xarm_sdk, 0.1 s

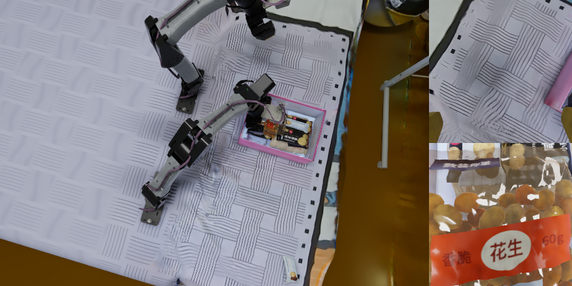R 321 172 68, 49 -1 -87, -1 -100 0, 83. L 218 407 321, 44 26 -86, 51 -86 0, 94. Camera 215 -168 1097, -5 19 -98, 96 27 0
right.set_servo_cartesian([321.3, 172.5, 67.5, 180.0, -29.2, -0.8])
right.set_gripper_position(744)
left.set_servo_cartesian([217.6, 407.4, 321.5, 179.7, -30.9, 31.0])
left.set_gripper_position(850)

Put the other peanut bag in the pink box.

right.set_servo_cartesian([323.3, 172.6, 68.4, 180.2, -29.6, -1.4])
right.set_gripper_position(707)
left.set_servo_cartesian([217.5, 407.3, 321.3, 179.7, -30.9, 31.0])
